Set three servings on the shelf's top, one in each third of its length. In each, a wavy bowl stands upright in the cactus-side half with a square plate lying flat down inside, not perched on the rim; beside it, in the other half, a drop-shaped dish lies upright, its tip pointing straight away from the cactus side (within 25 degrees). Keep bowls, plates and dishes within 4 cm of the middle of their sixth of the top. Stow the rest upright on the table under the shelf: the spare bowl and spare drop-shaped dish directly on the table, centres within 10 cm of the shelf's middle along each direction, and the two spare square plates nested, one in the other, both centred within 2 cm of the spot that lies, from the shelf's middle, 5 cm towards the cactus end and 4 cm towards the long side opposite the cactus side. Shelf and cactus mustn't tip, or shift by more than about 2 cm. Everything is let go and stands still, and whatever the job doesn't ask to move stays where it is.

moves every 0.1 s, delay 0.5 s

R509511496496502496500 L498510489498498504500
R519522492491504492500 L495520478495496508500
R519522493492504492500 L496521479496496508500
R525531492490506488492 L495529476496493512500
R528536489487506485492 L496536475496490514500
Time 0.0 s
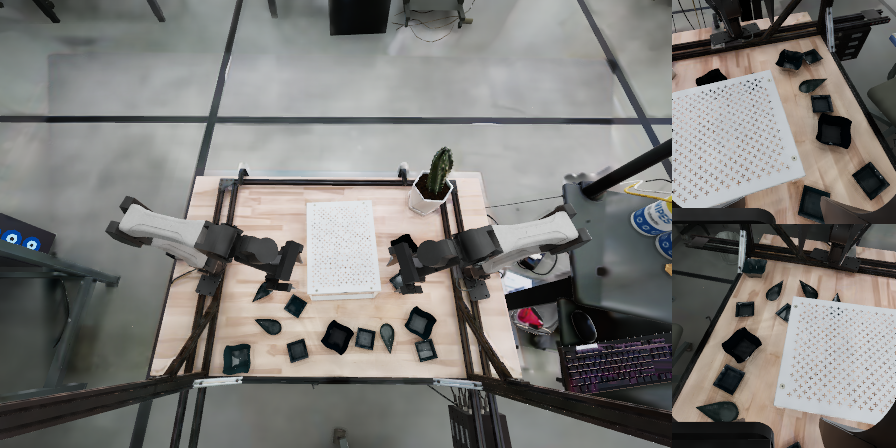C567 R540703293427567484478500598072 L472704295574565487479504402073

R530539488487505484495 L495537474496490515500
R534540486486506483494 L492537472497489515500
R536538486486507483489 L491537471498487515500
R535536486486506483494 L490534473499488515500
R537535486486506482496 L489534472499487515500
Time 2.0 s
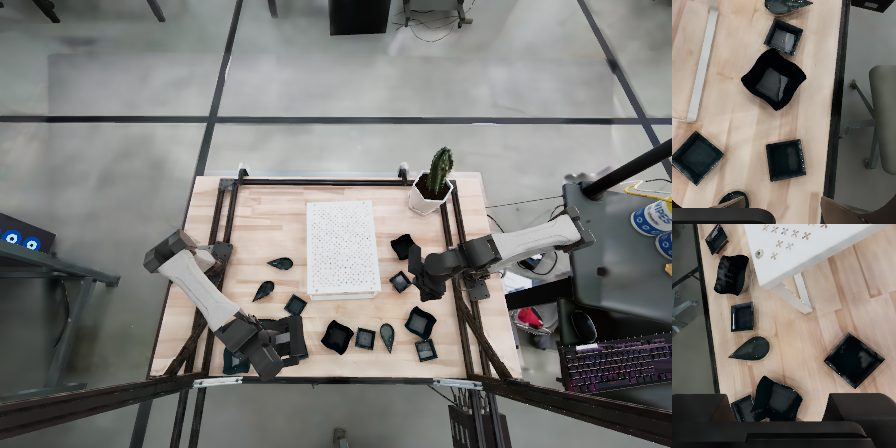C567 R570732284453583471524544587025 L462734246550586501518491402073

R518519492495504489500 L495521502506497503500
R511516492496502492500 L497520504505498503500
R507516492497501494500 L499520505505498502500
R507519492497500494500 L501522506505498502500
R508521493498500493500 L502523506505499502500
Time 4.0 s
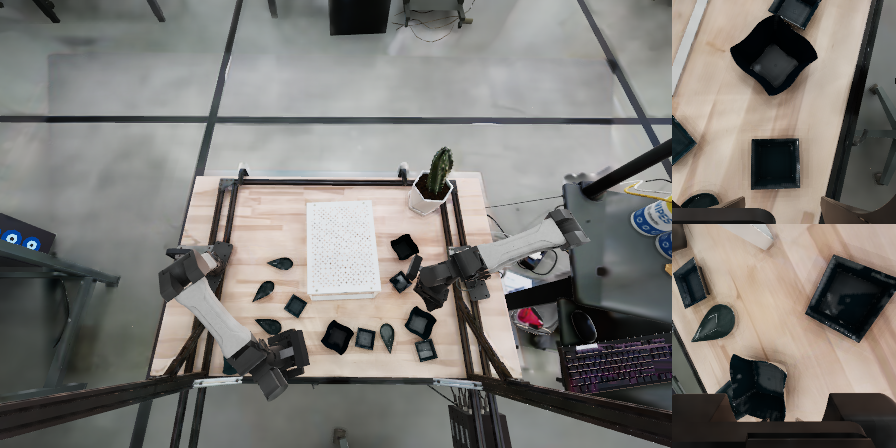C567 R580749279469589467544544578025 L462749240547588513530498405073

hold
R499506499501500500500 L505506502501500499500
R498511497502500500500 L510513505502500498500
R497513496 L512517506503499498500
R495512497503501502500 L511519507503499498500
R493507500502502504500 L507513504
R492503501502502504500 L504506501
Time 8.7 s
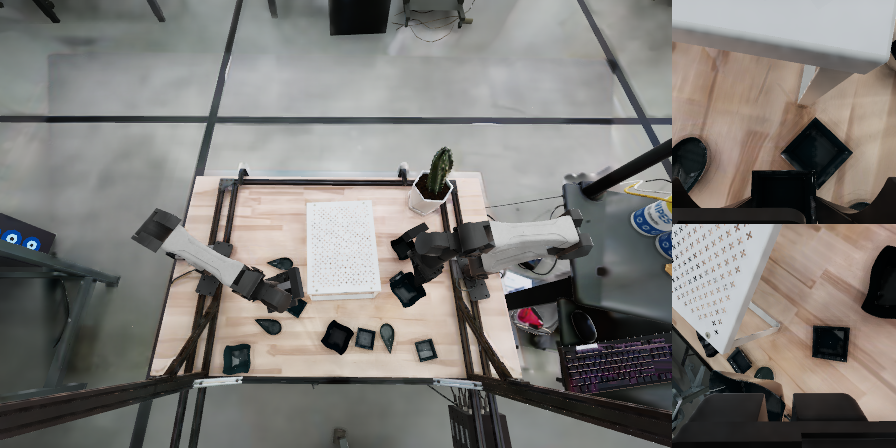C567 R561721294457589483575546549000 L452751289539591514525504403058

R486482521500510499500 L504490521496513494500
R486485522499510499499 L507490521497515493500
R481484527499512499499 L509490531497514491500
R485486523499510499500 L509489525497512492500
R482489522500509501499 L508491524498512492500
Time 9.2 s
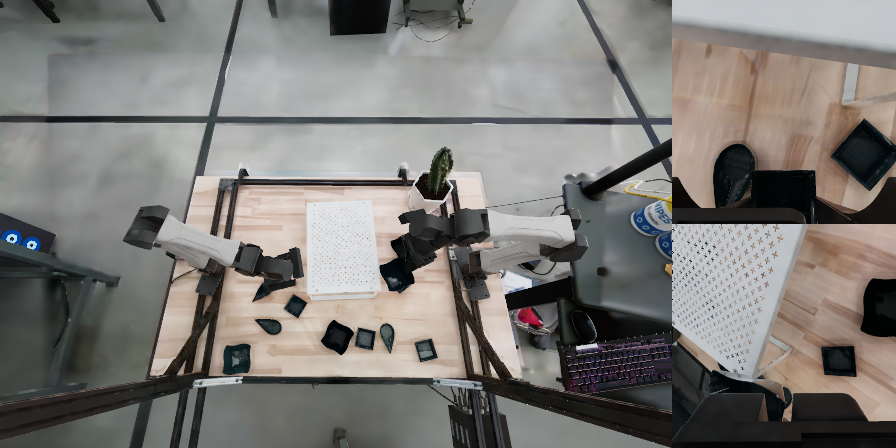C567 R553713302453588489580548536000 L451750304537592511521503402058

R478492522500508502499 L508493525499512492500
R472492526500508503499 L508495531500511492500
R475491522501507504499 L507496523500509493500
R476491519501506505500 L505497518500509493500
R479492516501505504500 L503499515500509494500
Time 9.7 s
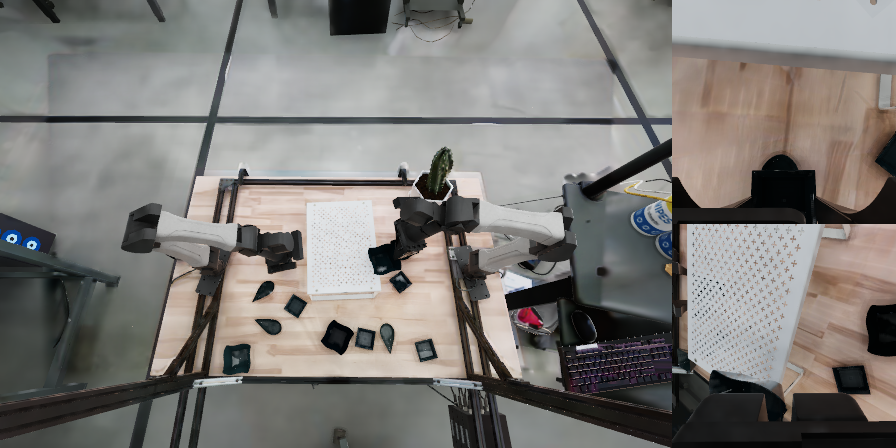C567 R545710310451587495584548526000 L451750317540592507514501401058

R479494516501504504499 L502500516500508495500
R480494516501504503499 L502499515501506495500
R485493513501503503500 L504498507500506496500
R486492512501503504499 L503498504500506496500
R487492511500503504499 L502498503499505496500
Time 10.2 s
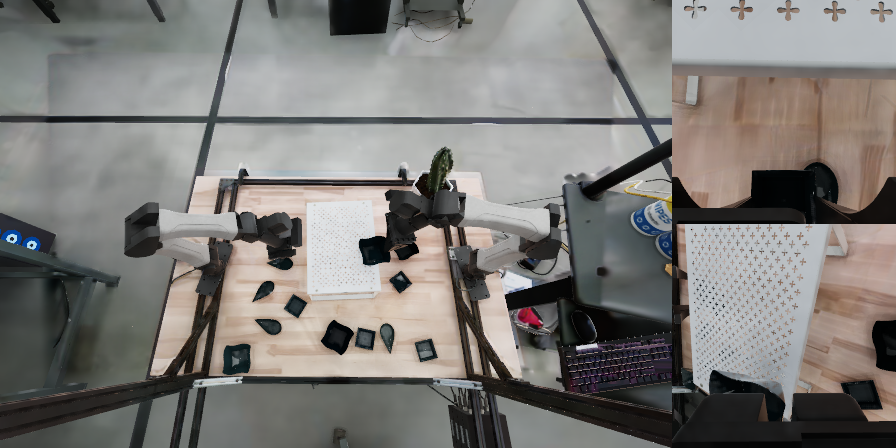C567 R538711317452588498586547519000 L452750329545589506508502400058

R487493511500503503499 L500498504499504496500
R487494511500503503499 L500498504499504496500
R487494511501503503499 L500498503500504496500
R488493511501502503499 L501497504500504496500
R489492510501502503500 L502496502500504496500
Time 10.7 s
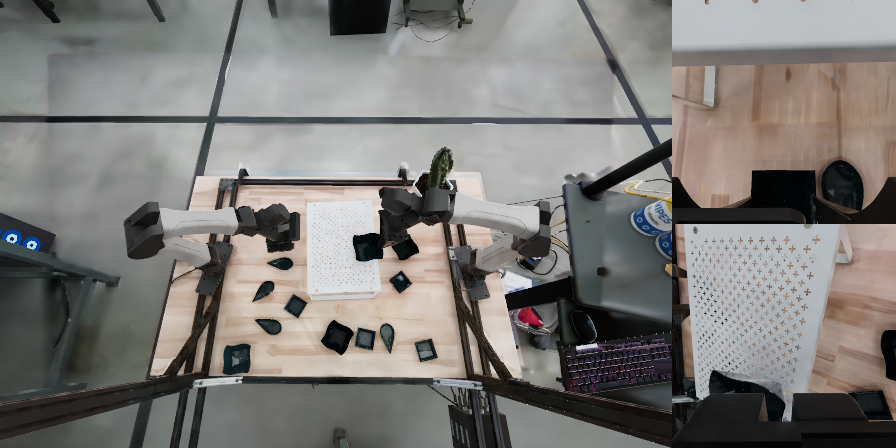C567 R533713319452588500587547517000 L451751336547588506505504400058

R490491509501502503499 L503494500500503496500
R492490508501502504499 L504494497499503496500
R493489507501502504500 L504494496499503496500
R493489507501502504500 L505494496499503496500
R494490507501501503499 L505494496499503496500
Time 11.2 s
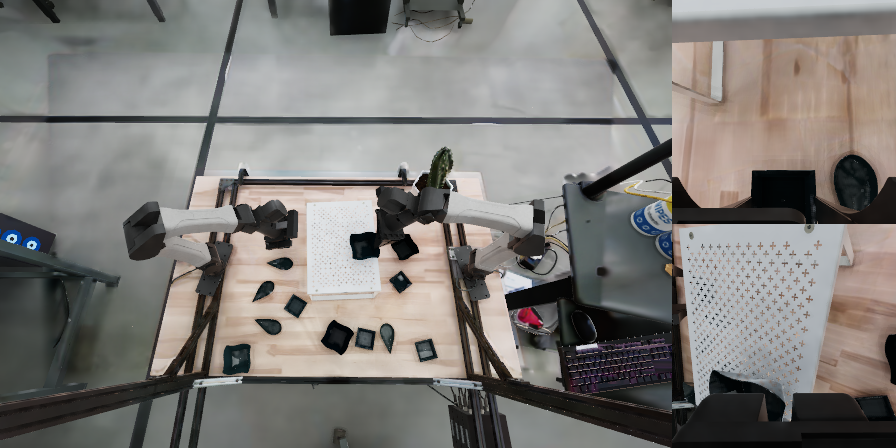C567 R531715321453588500587546515000 L449753339547588506505505400058

R495491506501501503499 L504494497499502496500
R496494504 L503494498499501497500
L502495499
L501498500
hold
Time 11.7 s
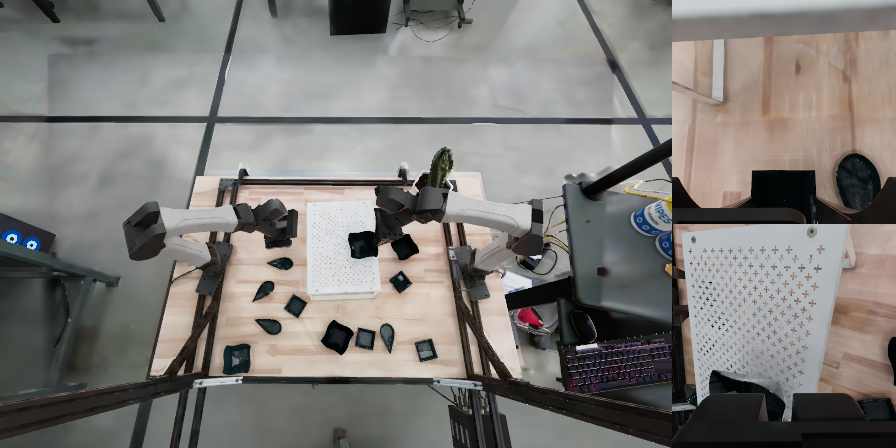C567 R530714322452588500587547514000 L449753339548588506503505400058

hold
hold
hold
L501508502
L502517503500501499500
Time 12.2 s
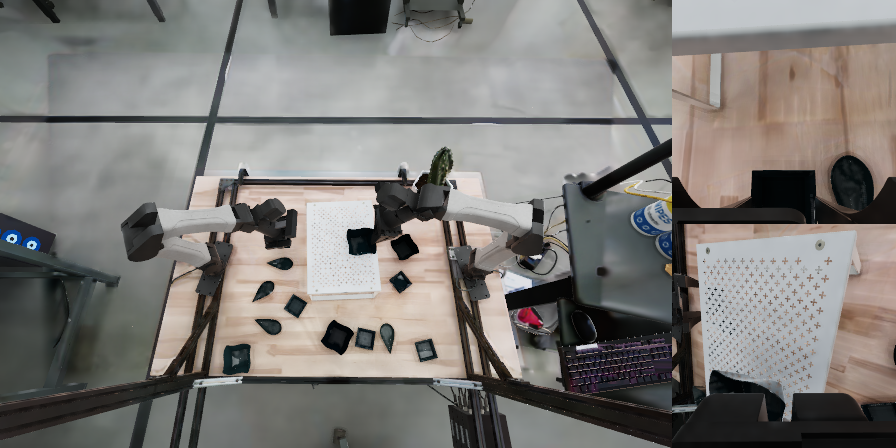C567 R529712323450587502586549514000 L450752338550586504502503400058

L502523502
L500526501498501500500
R501510504500502498499 L501522500
R500518509500504496499 L503516501
R500523511500505495499 L503511501
R500526512500506495499 L502508500
R502524508500505496499 L500508499
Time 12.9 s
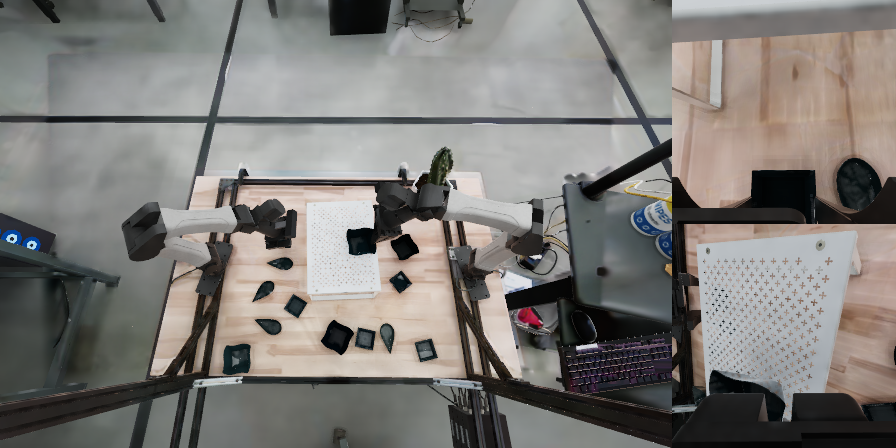C567 R529712323450587502586549514000 L450755339552586504502504400058

R503522506499504496499 L498508498
R503517503499503497499 L497508498498501503500
R503514502499503498499 L497509498498501503500
R503512500499502498499 L497507498499501503515
R504511499 L498503499499501501515
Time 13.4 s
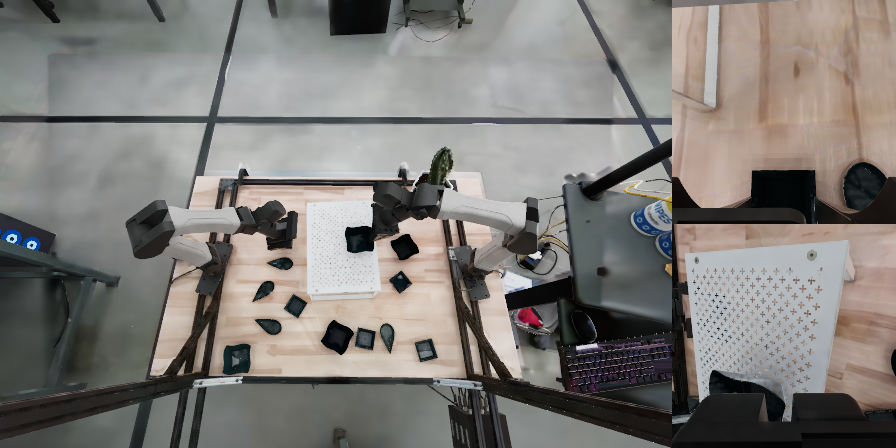C567 R528716326453588504588547511000 L451758340553585504502503400058

R504510499 L499501499500500500512
R504510499
R504509499499501498514 L496486498499499501500
R503505500499501499509 L495470498499497502500
R501501500500501500509 L494466498498497502500
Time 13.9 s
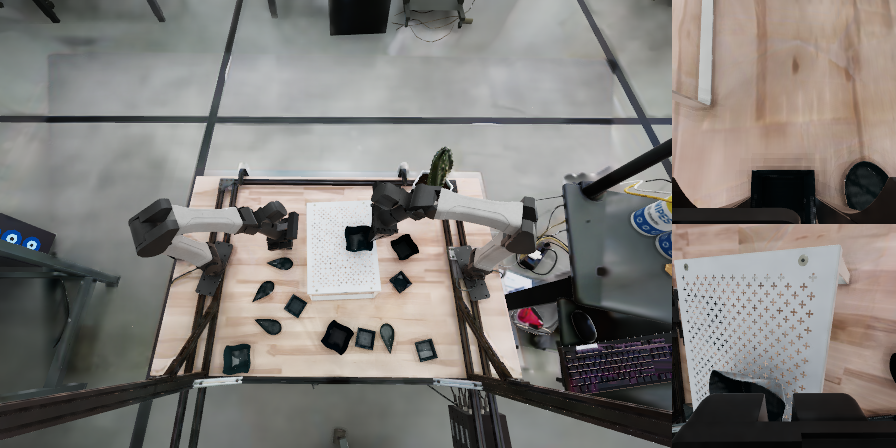C567 R528718328454589505588546510000 L450760340552586502501502400068

R500499500500500500504 L492465487498491505500
R500499500500500500510 L485472473496485509500
R500499500500500500505 L480481469495484512500
R507487498500499501500 L479485465495481513500
R513474497501498501500 L480487467496478513500
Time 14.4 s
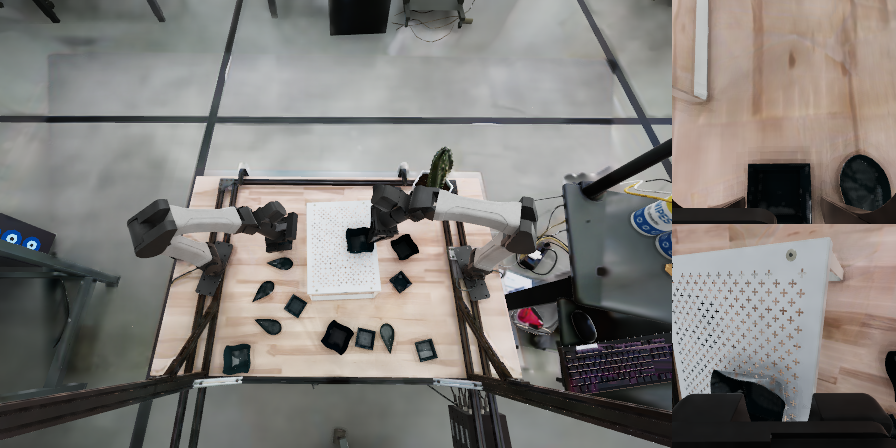C567 R529721327456590505590544508011 L449758339550586501500501400073

R517466496501497502500 L483487467497478513500
R526469499504495501500 L483489465499476513500
R531476502507494501500 L484490465502474514500
R531486502507494499500 L486492472503477513500
R532498504510493500500 L488491473506474511500
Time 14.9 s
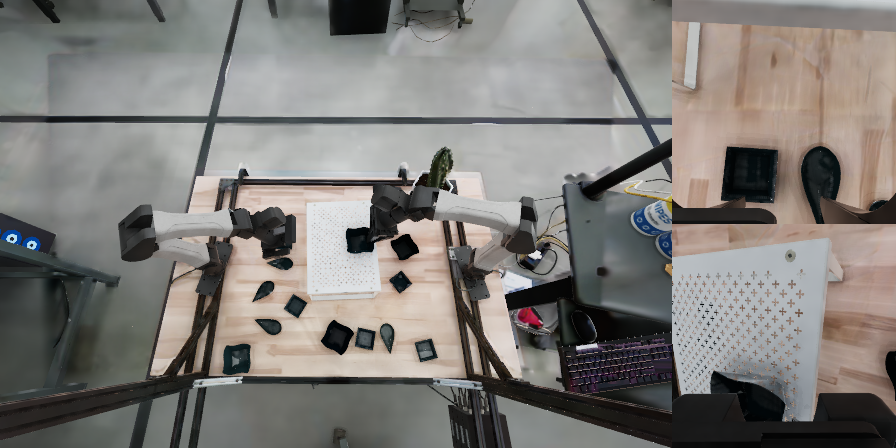C567 R529721327456590505590544508019 L446751328543590501510497401073

R534508506513492500500 L490490473509470510500
R537517508515491500500 L494487470512469507500
R534517510518490503500 L498486471513468504500
R522509509515491504500 L499488485512472501500
R522509509515491503504 L502488488513473498500
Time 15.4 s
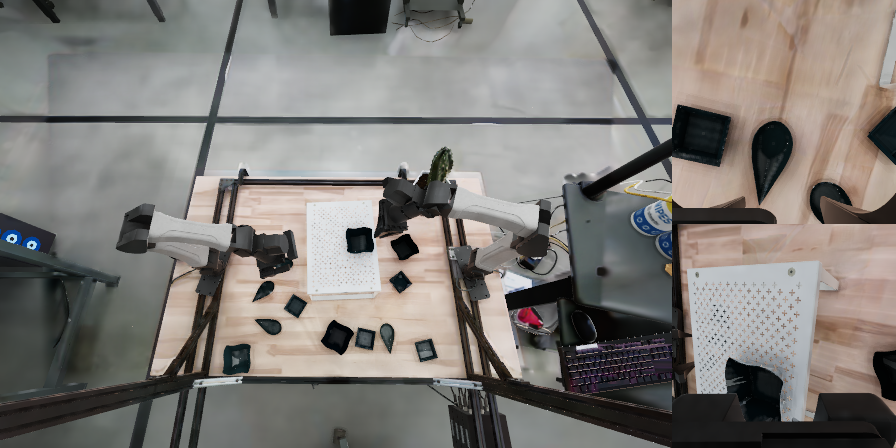C567 R534713329452587508587547512019 L442749312528596505528497404073

R523510510515491503500 L504487487514474496500
R522510508513493502500 L506487488513478495500
R527511506514492500500 L510486485512479492500
R528511507515492500500 L512486485513477489500
R524509506513493500500 L512487489512481490500
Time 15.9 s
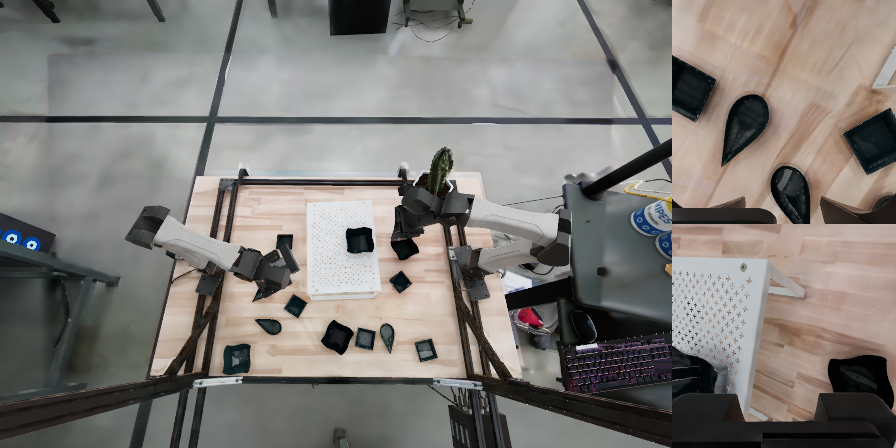C567 R549722330453587516587542524019 L442747298518596520551509414073

R529511506514493499505 L516487483512481487500
R530513507515492499505 L521486481512479484500
R524510505512493499500 L518487487511483487500
R521511505510494498500 L520491482508485485500
R517513505508495498500 L521494481508486485500
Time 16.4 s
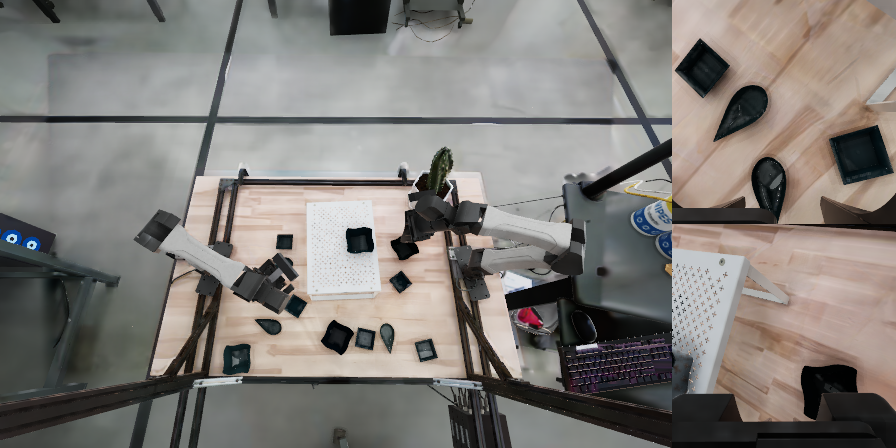C567 R560729332452584525585539535021 L445745289517592535568515428073

R517515503507496497500 L521495481507488486500
R515516503506496497500 L521499477506491487500
R508512503506496499500 L520499481504492487500
R506511504505497500500 L519500483504494488500
R504509504504497500500 L516500486504495490500
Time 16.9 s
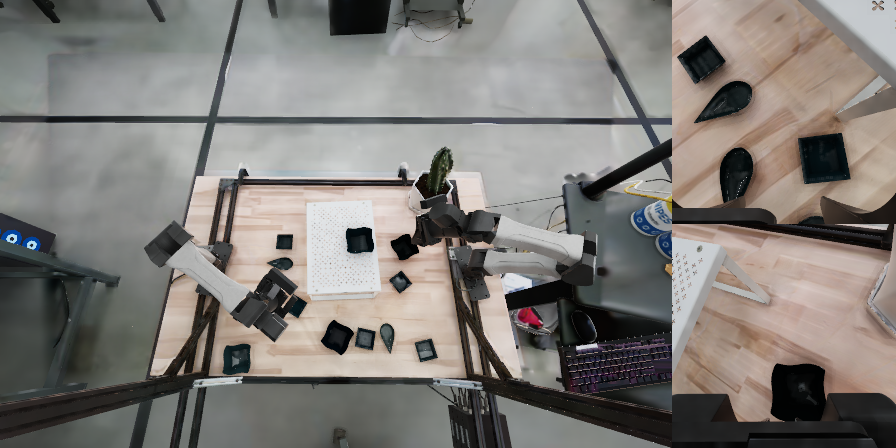C567 R569734333451581532584533543025 L451744280522586547581511442073

R501507504504498500500 L514500493503496492500
R499506504503498500500 L512500499502497494500
R498506503503497500500 L510500504501498495500
R498507502502497500500 L509502505502499496500
R499508502501497499500 L509504506502499496500
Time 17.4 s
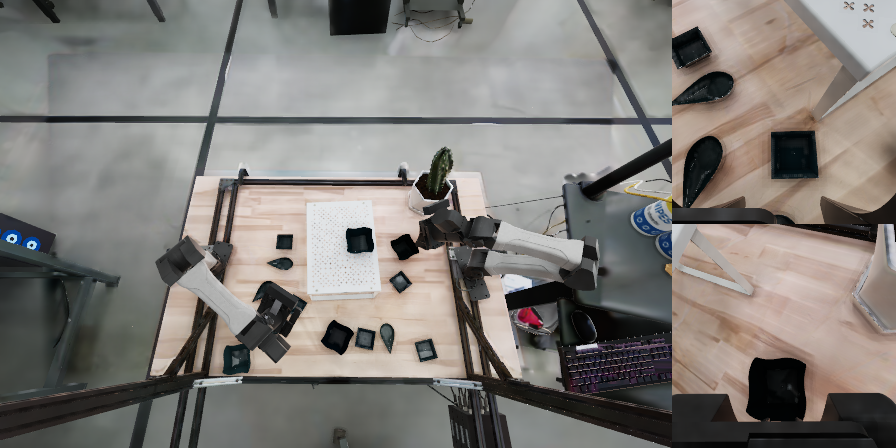C567 R575742333454582534584528545025 L457748271527581552586504449073

R500508501 L508506508502499497500
R499508501 L507507509502500497500
R499505500 L507504507503500497500
R499503500 L506501505502501497500
L507498503502501497500
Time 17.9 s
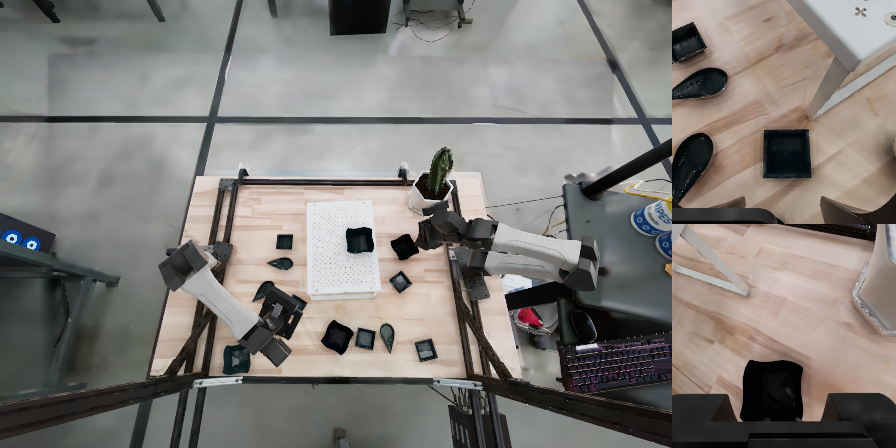C567 R574744334454581536585528545025 L459749269528580553587502451073

L506498503502501497500
L505498504503500498500
R501501499 L505498504503500498500
R501501499 L504498504503500498500
R501501499 L503498502
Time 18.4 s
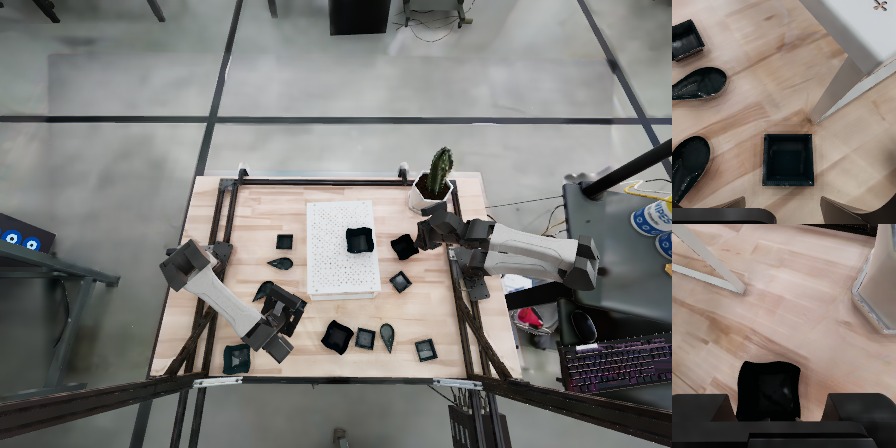C567 R574747335454581536585528545025 L460752271528580553587502451073

R500501499 L502499501
hold
hold
L500498499
L500498499
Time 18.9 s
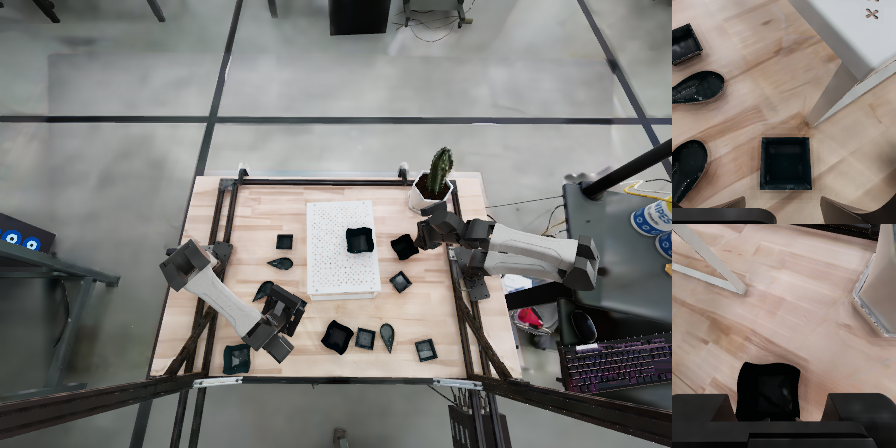C567 R574747335454581536584527547025 L461751272529579554587501451073

L501498498
L501498498
L501499498
hold
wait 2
R501507502501502499500 L502506504501500500500
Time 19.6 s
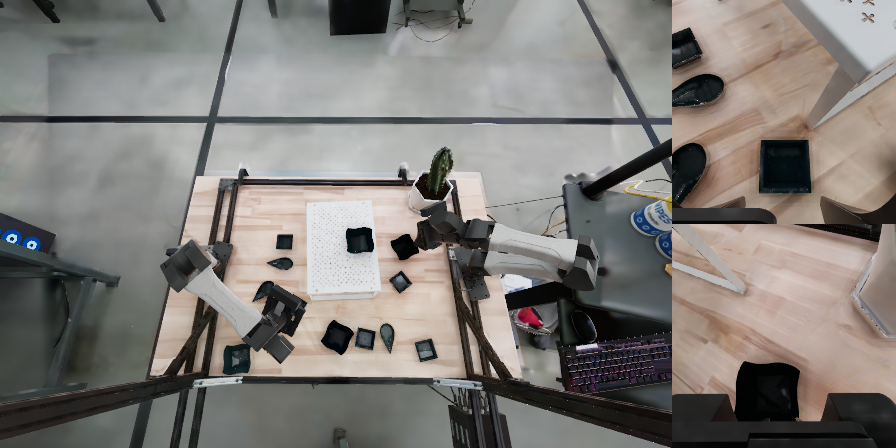C567 R574747335454581536584526548025 L461751272530578555587501451073

R501515506503502499500 L505512509502500500500
R502518508503503498500 L506514512503499500500
R502515510504503499500 L506515514504500500500
R498505510505503500500 L503513510503501500500
R497498510505503501500 L500509507
R498496509505502501500 L499506504
R500497508504502500500 L499505504
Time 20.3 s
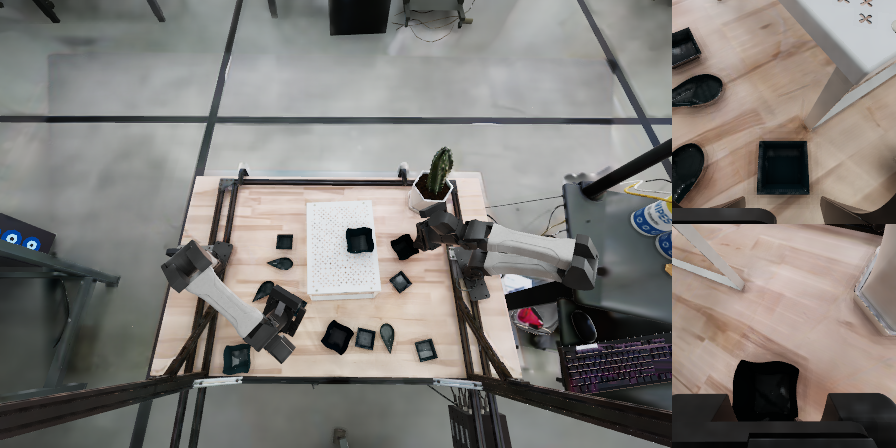C567 R575750335455582535584526548025 L462752272530578555588501452073

R500497507504502500500 L499505504
R501498507504502500500 L499505504
R496503509504502501500 L503509505500501499500
R491507510504502502500 L508512505499501498500
R491513508503501501500 L509513507498501498500
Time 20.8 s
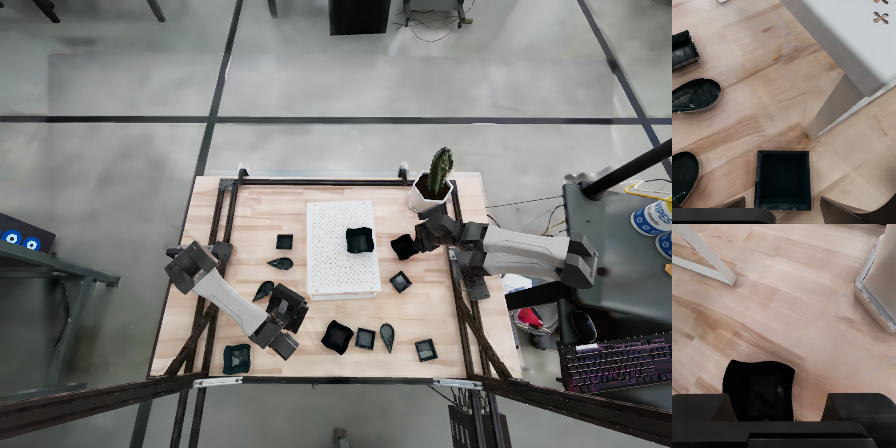C567 R575753335455582536584525547025 L463754274529577557588502453073

R493515506 L509512507
R496512504501501501500 L506510505
R497509503501500500500 L504507504
R498505502500500500489 L503504501
R499503501500500500489 L502501501
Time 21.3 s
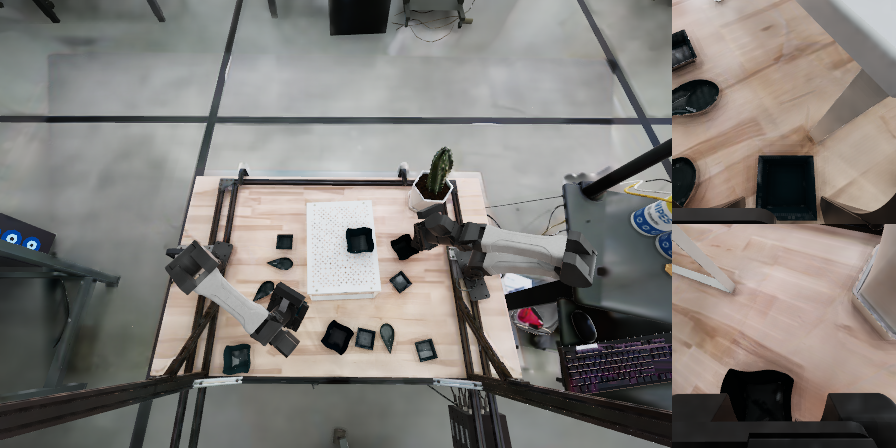C567 R574755338456581539585524546025 L464757277530576557588502452073

R500502500500500500479 L501500500500500499479
R501502500500500500493 L501499500500500500479
R501501500500500499495 L500499500500500500491
R502502499 L500499500500500500495
R506489497499500497500 L493483492499499500495
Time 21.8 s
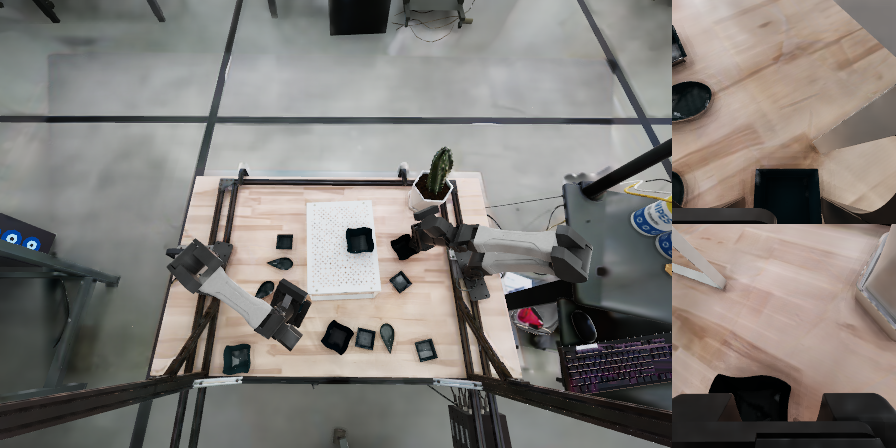C567 R573759339457581540586523546014 L465761279530577557587501451073

R510475496498501496500 L486467485499498500494
R506457497497504498497 L482451483498498500504
R501443498496507500498 L481440484497498500500
R494438499495510501500 L479440506497495501500
R492439498493512500500 L476446526497492504500
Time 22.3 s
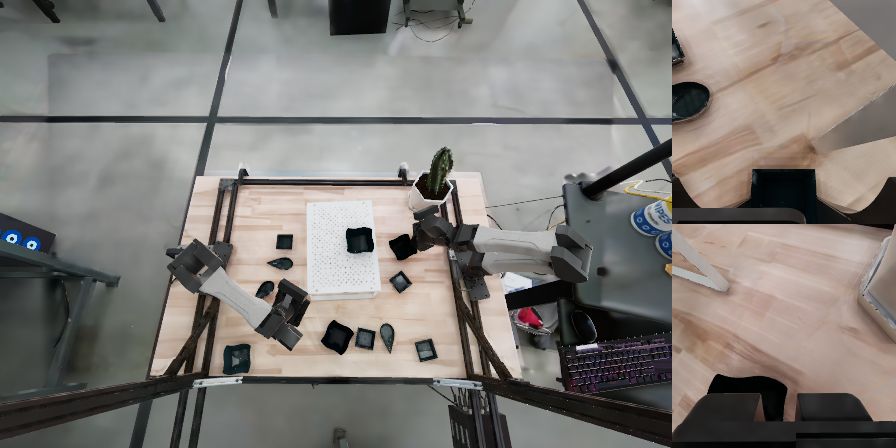C567 R572759339456580540585524546003 L465761279531576557587501451058

R491447499493512501500 L476461536497491505500
R492456498493512500499 L480473537497490504500
R493461499494512501499 L481483535497491504500
R497472497495509500499 L482491523497495504500
R492470500496509502499 L485495522496495503500
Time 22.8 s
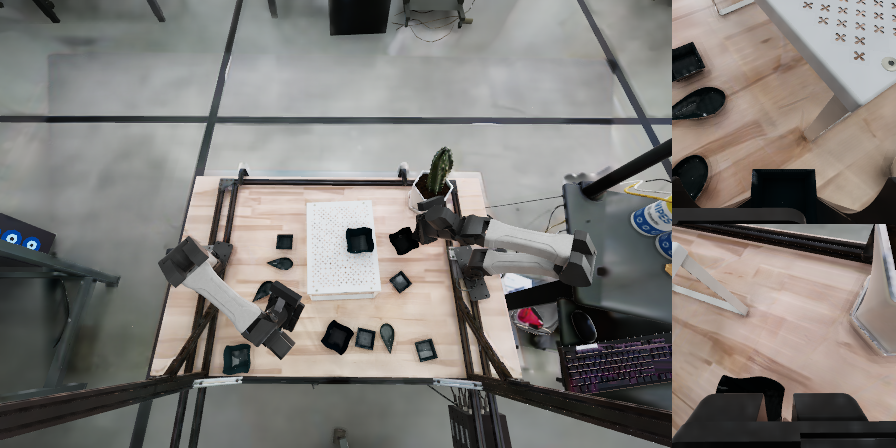C567 R569741341455579543587527542001 L462747276532576556587500451058

R488469502496509503499 L488497523495494501500
R481462504496510505499 L490499528494492499500
R484467503497509505499 L494498519494494498500
R481469504497508506499 L495499516493494497500
R478473505496508505499 L495501516493493497500
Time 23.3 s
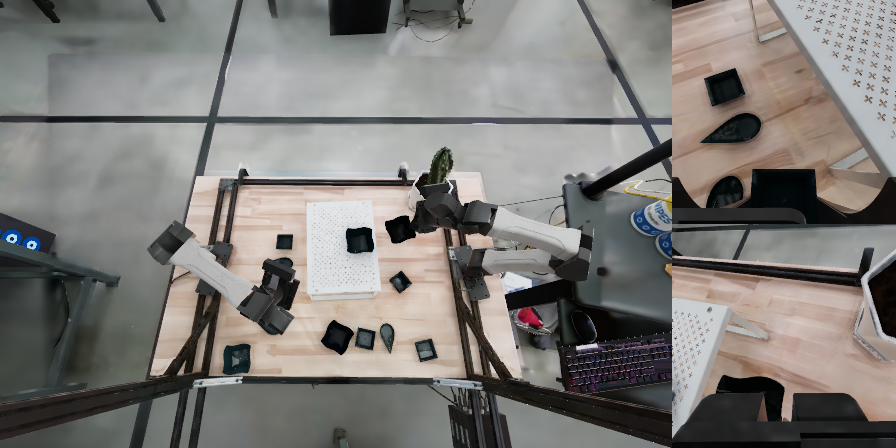C567 R563724343456578545589532531001 L459739290524577559592500462058

R471471508496509506499 L492504523493491497500
R475474506497508506499 L493502518494493497500
R472479507498507506499 L494503517495494498500
R469485509498506506499 L494505517495493498500
R463487512499506507499 L493508521496492498500
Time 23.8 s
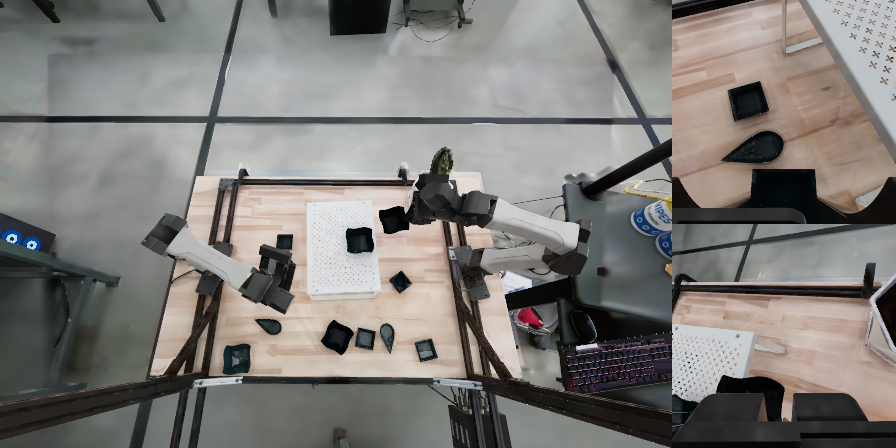C567 R556713346456576548590538522001 L455740301517578561596501471058

R467487510499505508499 L494505516496493498500
R468489510500504508499 L497504513496494498500
R470489509501503508499 L500503512496494497500
R471492509501503507499 L499503513497493497500
R474493508500503507499 L498503511497494498500
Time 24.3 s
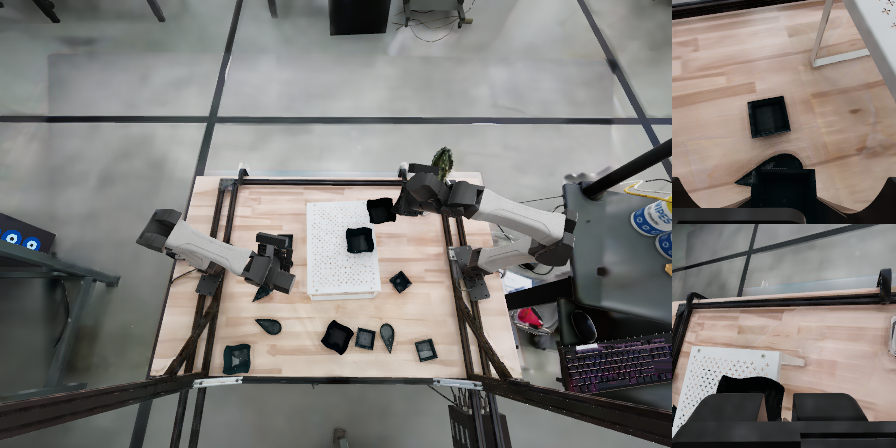C567 R545708350456575549589542515001 L452743313509578562599501484058

R479490505500502507499 L500500505497497497500
R481488505501502507499 L503499504497498498500
R482487504501502507499 L504498503497498498500
R482489505501502506499 L505498504497497498500
R482490505500502505499 L507498504498497498500
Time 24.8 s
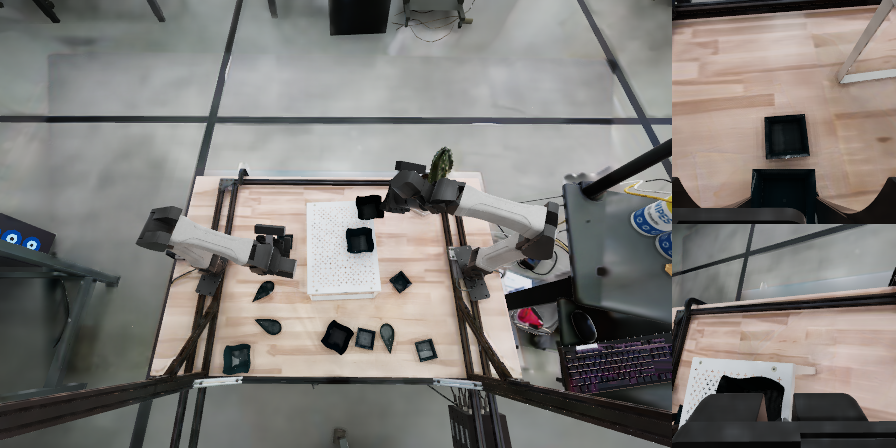C567 R537712354457575550590543512001 L450746321501578562600503495058

R483491505500502505499 L508498503498497498500
R483491505500502505499 L509497503498497498500
R486489504500502506499 L510496501498498498500
R487487503501502506499 L510495499498499497500
R488486502501502506499 L510495497498500497500
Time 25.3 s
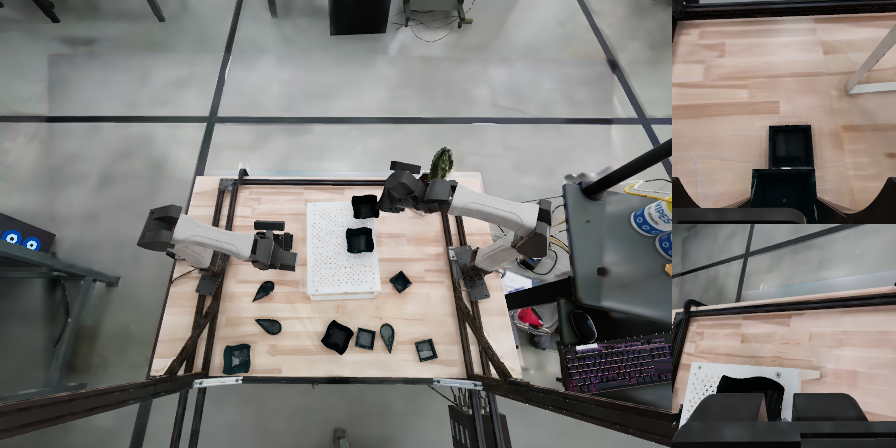C567 R534714355458575550590543511001 L450747325498578562600503499058

R489486502501502506499 L508496497498500498500
R489486502500502506499 L508496497498500498500
R489486501500501506499 L508496497498500498500
R490488501500501505499 L507496497498500498500
R494493500500500503499 L503498497
